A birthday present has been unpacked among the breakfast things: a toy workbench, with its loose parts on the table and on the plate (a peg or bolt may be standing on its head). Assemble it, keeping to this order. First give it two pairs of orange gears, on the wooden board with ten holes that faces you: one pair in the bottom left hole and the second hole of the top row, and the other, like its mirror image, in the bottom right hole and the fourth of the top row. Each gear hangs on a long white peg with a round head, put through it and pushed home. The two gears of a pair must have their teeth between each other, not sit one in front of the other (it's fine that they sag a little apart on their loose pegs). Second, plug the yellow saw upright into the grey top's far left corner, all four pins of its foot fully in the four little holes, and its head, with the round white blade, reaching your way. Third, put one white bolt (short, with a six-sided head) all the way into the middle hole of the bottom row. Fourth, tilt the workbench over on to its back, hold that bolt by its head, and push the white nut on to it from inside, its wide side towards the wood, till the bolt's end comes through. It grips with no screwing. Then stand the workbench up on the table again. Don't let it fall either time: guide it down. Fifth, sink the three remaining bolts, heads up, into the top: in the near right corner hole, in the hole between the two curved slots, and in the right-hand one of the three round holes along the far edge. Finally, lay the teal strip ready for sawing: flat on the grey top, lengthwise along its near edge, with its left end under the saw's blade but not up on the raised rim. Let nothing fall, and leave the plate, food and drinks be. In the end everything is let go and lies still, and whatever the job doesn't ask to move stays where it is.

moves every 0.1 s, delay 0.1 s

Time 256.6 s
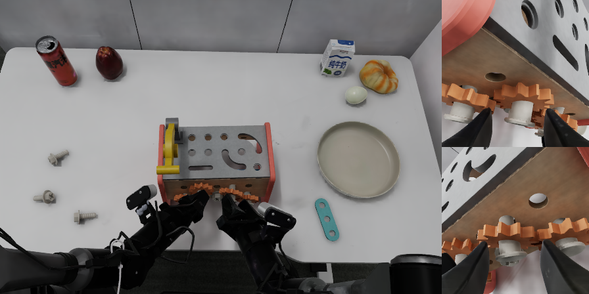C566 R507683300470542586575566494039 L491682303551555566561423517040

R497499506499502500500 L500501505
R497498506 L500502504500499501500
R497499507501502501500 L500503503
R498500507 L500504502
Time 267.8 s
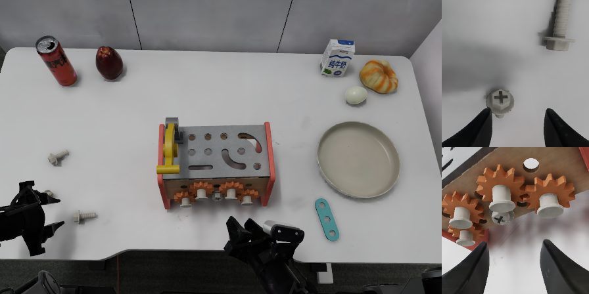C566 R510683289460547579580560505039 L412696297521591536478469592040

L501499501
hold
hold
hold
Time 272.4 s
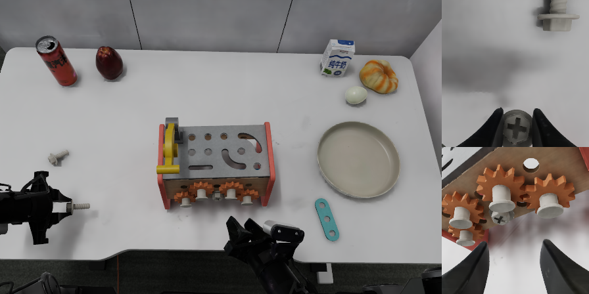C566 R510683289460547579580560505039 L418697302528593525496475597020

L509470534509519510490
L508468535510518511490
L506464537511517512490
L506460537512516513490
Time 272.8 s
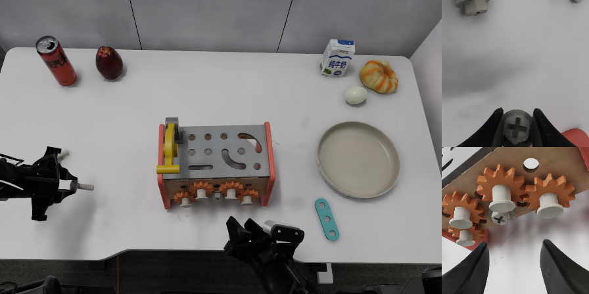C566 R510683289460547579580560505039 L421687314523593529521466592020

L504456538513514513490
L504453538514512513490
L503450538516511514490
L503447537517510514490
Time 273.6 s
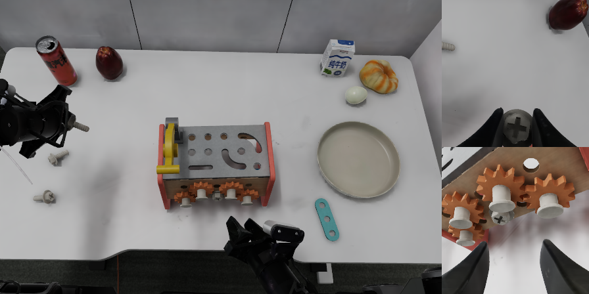C566 R510683289460547579580560505039 L424656339506583555557452567020

L509437530518506515490
L512438530518506514490
L520441529518507514490
L527444529517508515490
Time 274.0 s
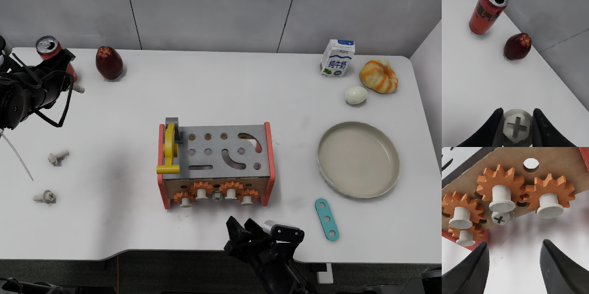C566 R510683289460547579580560505039 L429636349499570571570450551020

L534459523513508513490
L538473518510507511490
L540483514507507509490
L527489509505504505490
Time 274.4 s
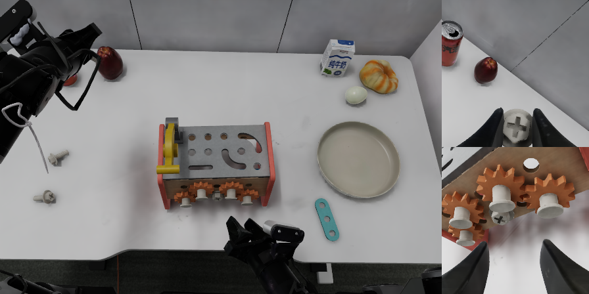C566 R510683289460547579580560505039 L442625356497561579581455538020

L528495506503505504490
L532500503502505505490
L541504503502507506490
L530502502502505504490
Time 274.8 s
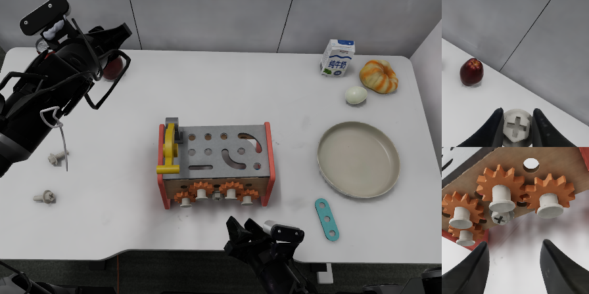C566 R510683289460547579580560505039 L453626357499559581586460531020

L529504500501505503490
L532507497501505503490
L539510496500506504490
L528507497500504503490
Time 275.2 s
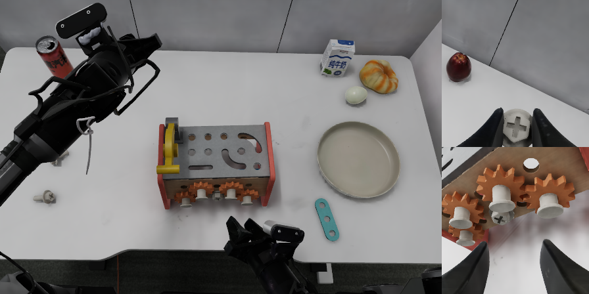C566 R510683289460547579580560505039 L464630356501559581590464525020

L527509495500504503490
L529511492500505503490
L536514490500506504490
L526511492500505503490
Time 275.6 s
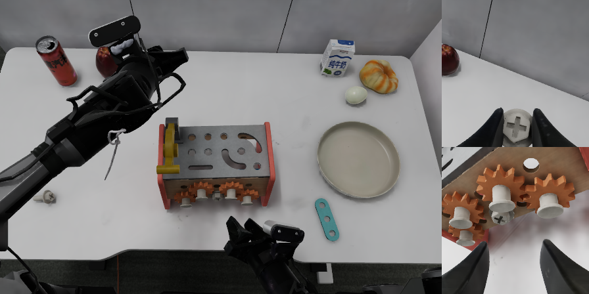C566 R510683289460547579580560505039 L474634354503559580593469519020

L525514490499505503490
L526516487499505504490
L532521484498506505490
L524517487498504504490
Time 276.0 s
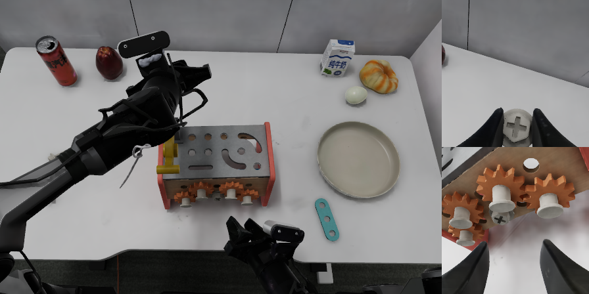C566 R510683289460547579580560505039 L483639350506560580596473513020

L522518486498504504490
L523519483499505505490
L528522480499506506490
L521518484499504505490
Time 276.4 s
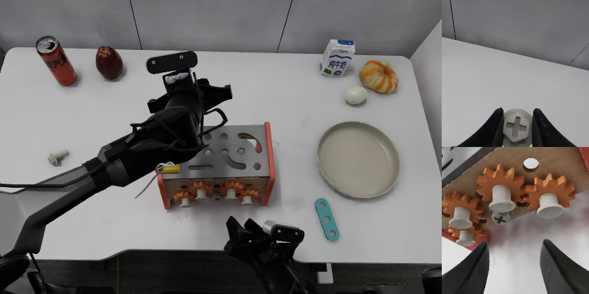C566 R510683289460547579580560505039 L493645345509562578597478506020

L518517484499504504490
L516516484499503504490
L516516483499504504490
L514515484499503504490
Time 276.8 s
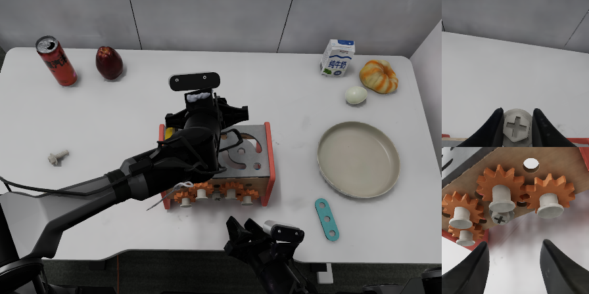C566 R510683289460547579580560505039 L499651340510563577599483501020

L510512487499502503490
L506511491499501503490
L503510494499501503490
L502510495
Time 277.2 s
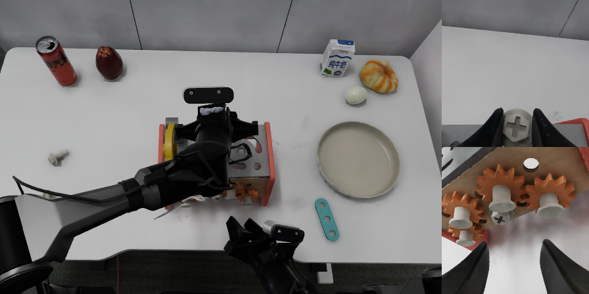C566 R510683289460547579580560505039 L503655337510564576599486499020

L501510495499500503490
L501509495
L501509496499500502490
L501507496
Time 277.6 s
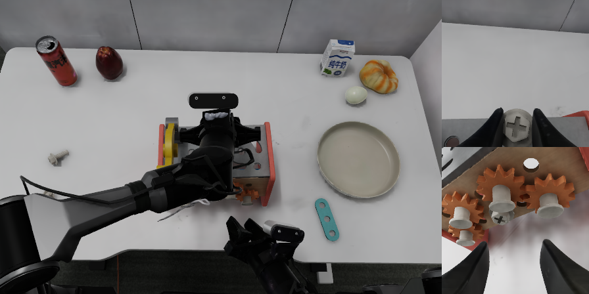C566 R510683289460547579580560505039 L504658336509565576599489498020

L500505497
L499503497
L498501498
L498501498
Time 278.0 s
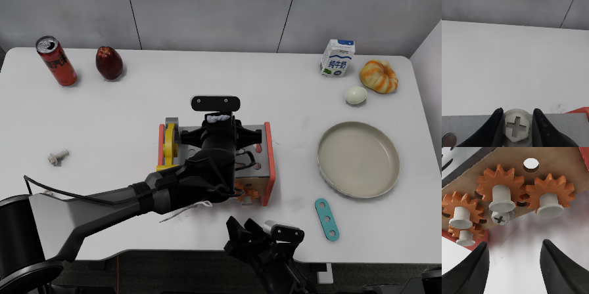C566 R510683289460547579580560505039 L504659336509565576599489498020

L498500498
L498501498
L499500498
hold
L499498500
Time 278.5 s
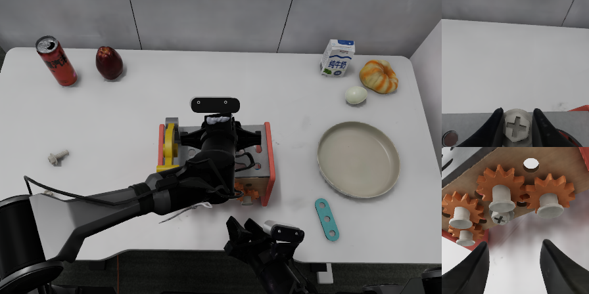C566 R510683289460547579580560505039 L504659335508565575599490498020

L499498500
L499498500
L499498500
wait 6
L500502500500501501490
L500503499
L501506499499501502490
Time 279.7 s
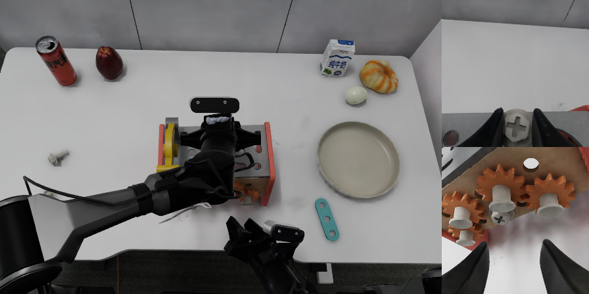C566 R510683289460547579580560505039 L503659335508565575599490498020

L502507499
L503507500499501502490
L503510500
L503513500498501503490
L503513500498500503490
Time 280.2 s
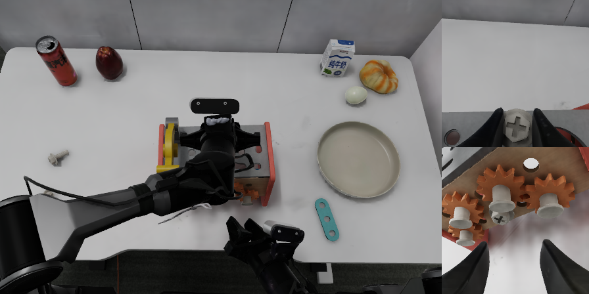C566 R510683289460547579580560505039 L503661335507566575600491498020

L503513500498501503490
L503513500498500503490
L503511500
L503512500499500503490
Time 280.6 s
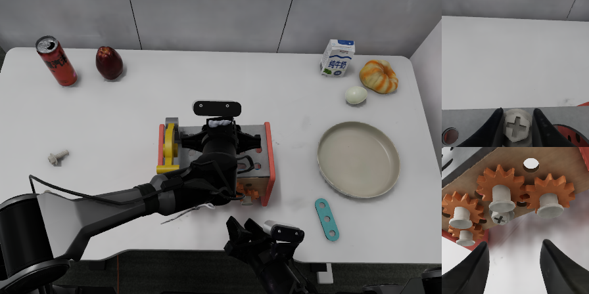C566 R510683289460547579580560505039 L504664335506567574600494498020

L503512501
L503511501499500502490
L503511501498500502490
L503512501
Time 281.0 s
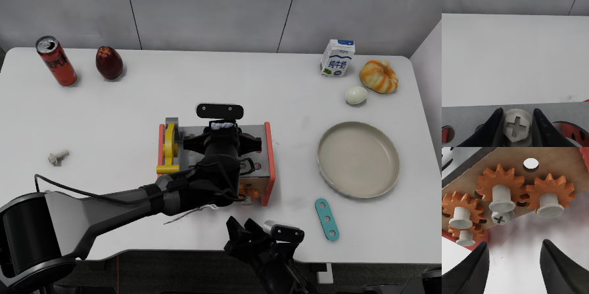C566 R510683289460547579580560505039 L504666335504567574600496498020

L503511501498500502490
L503511501
L503512501498500502490
L503511501
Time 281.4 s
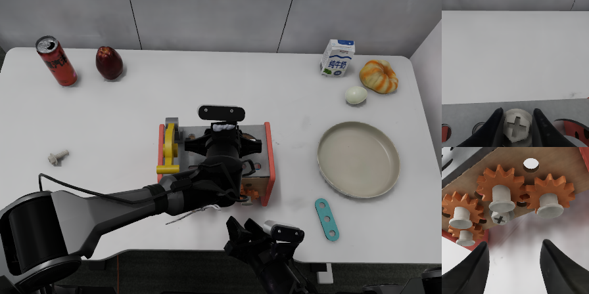C566 R510683289460547579580560505039 L504668335503568573600498498020

L503508501
L503505501
L502504501
L503504501
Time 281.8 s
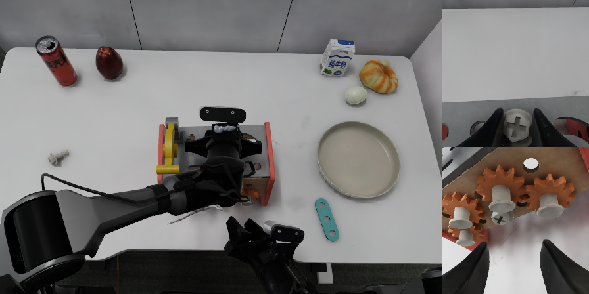C566 R510683289460547579580560505039 L504670335502568573600499498020

L503504501
L502503501
hold
hold
hold
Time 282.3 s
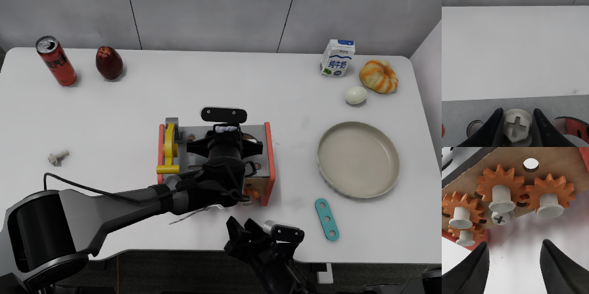C566 R510683289460547579580560505039 L505670335502569573600499498020

L500500501500500500514
L500500501500500500511
L500500500500500501508
hold
hold
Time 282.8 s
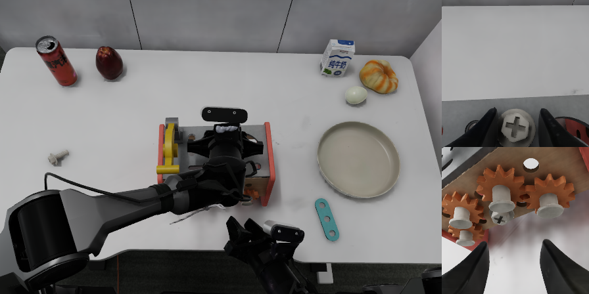C566 R510683289460547579580560505039 L505671335502569573600499498030

hold
hold
hold
L499486495502502498500
L500472490503504495500
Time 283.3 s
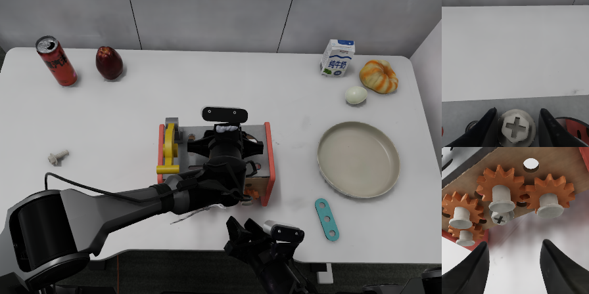C566 R510683289460547579580560505039 L505670335502569573600499498030

L498456498506508498500
L496446508509513502500
L490444520511515508500
L485441529513516512500
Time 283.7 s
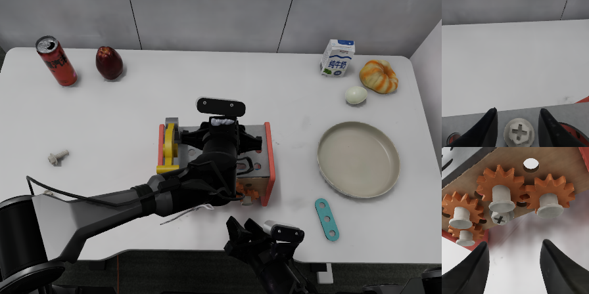C566 R510683289460547579580560505039 L503656336508564576599501488030

L478443531514515515500
L474445528513514518500
L469452522511513519508
L465456518510512521508
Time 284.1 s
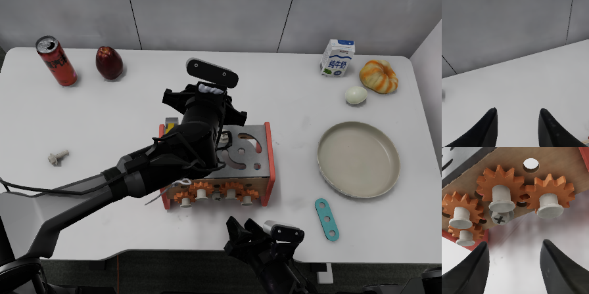C566 R510683289460547579580560505039 L494640346508556583595522476033

L462465513508510521500
L462473509505509521500
L474483504503507515500
L471493500500506516500
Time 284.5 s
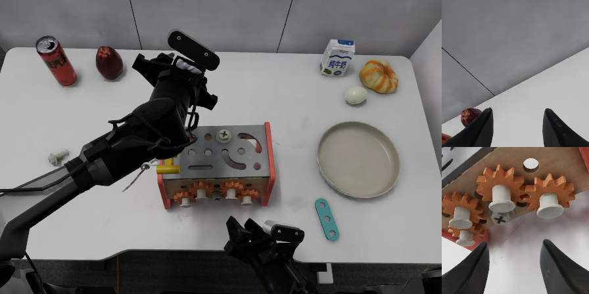C566 R510683289460547579580560505039 L482631351504551586584544470038

L466500498498506518500
L461507495496506521500
L458512493494505522500
L472511493495503515500
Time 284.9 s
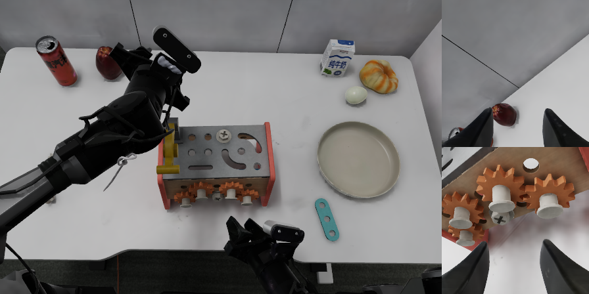C566 R510683289460547579580560505039 L471632350497554584571560464038

L473516492494503514500
L471520490492503515500
L475518490493503513500
L474521489492502513500
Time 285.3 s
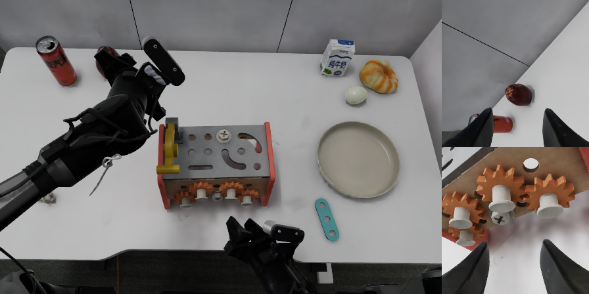C566 R510683289460547579580560505039 L462638348490559580558569457038

L473524488491502514500
L476523489492502512500
L475525487490502512500
L473528485489502512500
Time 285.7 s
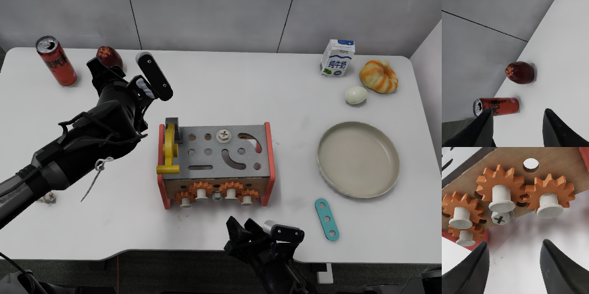C566 R510683289460547579580560505039 L454646346483564575547572449038

L475526486490502511500
L475528485489502511500
L475530484489502511500
L477528484489502511500
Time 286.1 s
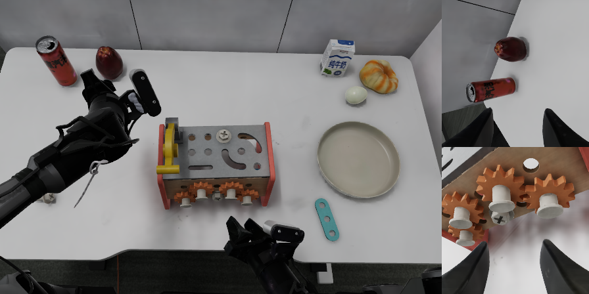C566 R510683289460547579580560505039 L446655342475569568535572440038

L476529482489502511500
L475530481488502511500
L476529482488502510500
L476530481487502510500
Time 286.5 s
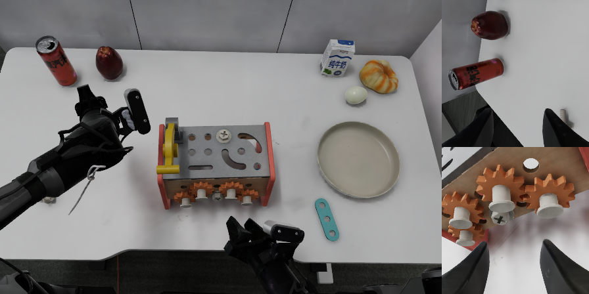C566 R510683289460547579580560505039 L438664337467573560525567430038

L475531479486503510500
L477530479487503509500
L477532478486503509500
L477533478486503509500
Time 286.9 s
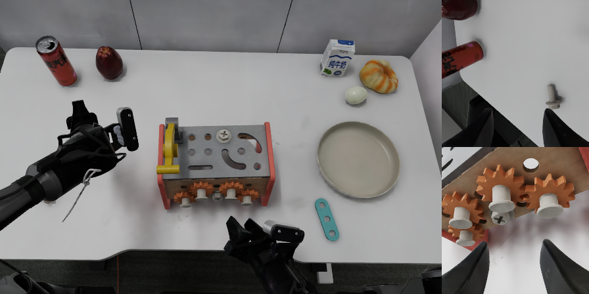C566 R510683289460547579580560505039 L429673331460577550516560421038

L479531479486503508500
L479532477485503508500
L479532476485504508500
L480530477486504507500
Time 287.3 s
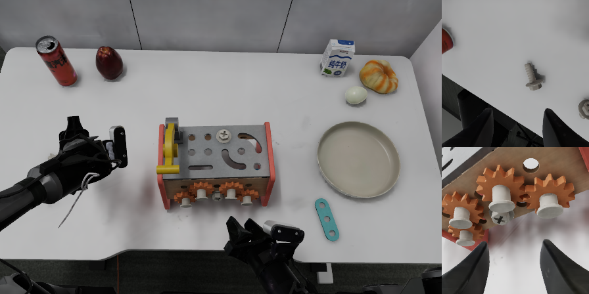C566 R510683289460547579580560505039 L421682324452579539508548413038

L481529476485504506500
L482527477486504506500
L484524478487504505500
L487521481490504504500
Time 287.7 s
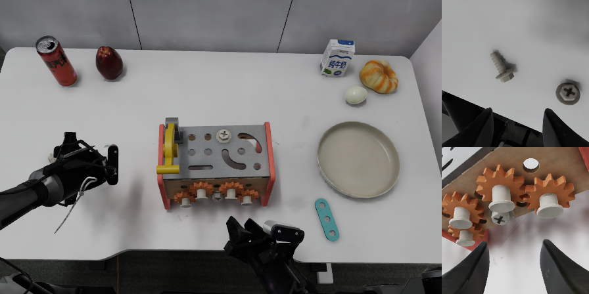C566 R510683289460547579580560505039 L415690317447580528502535406038

L489517485491504503500
L491514487493503502500
L493512489493503502500
L494511490494503502500
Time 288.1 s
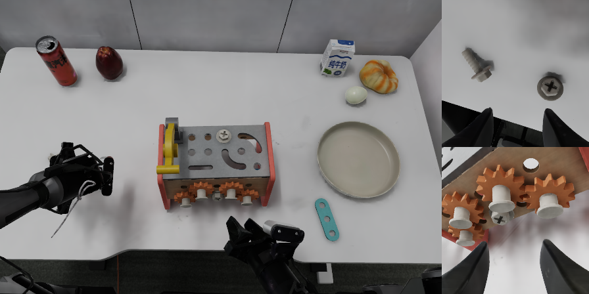C566 R510683289460547579580560505039 L411693313445580523499528404038

L495510491495503502500
L495510491495502501500
L495509491495502501500
L495509491495502501500
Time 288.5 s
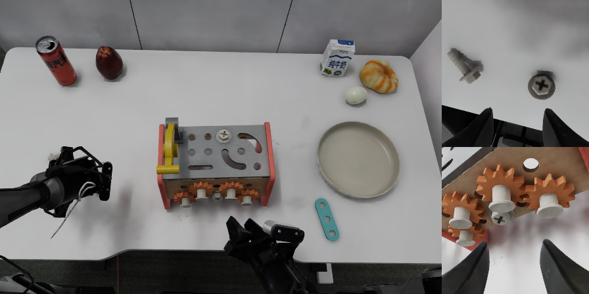C566 R510683289460547579580560505039 L410695311444580521498524403038

L496508492496502501500
L498507494497502500500
L499505496
L499504497
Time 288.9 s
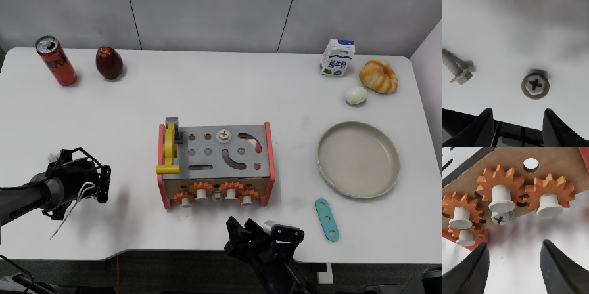C566 R510683289460547579580560505039 L409696310443580519497521402038

L499504496
L500504496
L500503497
L500502499
